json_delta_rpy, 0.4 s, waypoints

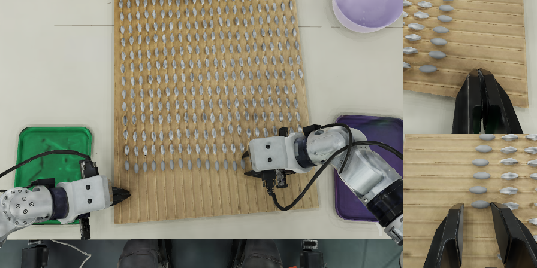R 253 -80 19, -8 68 -73, 99 13 1, 26. L 197 136 16, 16 -75 -64, -98 -19 -2, 0. Camera 146 12 721, 22 -1 -98, 2 -100 1

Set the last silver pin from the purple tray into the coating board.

{"right": {"position": {"x": -0.2, "y": -55.8, "z": 18.5}, "rotation": {"roll": -9.2, "pitch": -1.4, "yaw": 15.3}}, "left": {"position": {"x": -5.8, "y": 4.8, "z": -6.9}, "rotation": {"roll": 1.5, "pitch": 1.9, "yaw": 0.2}}}
